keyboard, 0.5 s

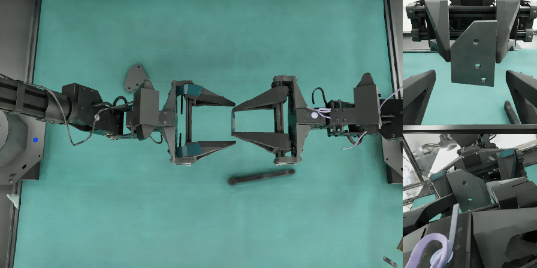R 55 604 144, -100 0 0, 0 -1 100, 37. L 35 627 146, 100 0 -1, -1 0 -100, 65. Camera 805, -2 98 20, 100 2 0

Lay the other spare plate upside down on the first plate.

R> x37 L> d1 w1 x40
